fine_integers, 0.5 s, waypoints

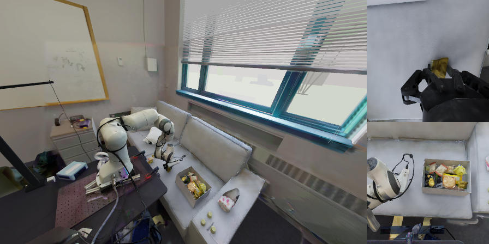R 433 34 18, -7 -1 -100, -98 18 7, 52. Camera -73 -677 1075, 62 64 -45, 74 -67 6
43314,3441,1784,19769,-23621,-536,5155

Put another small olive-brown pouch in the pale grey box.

43392,3459,4466,19771,-23622,-534,1648
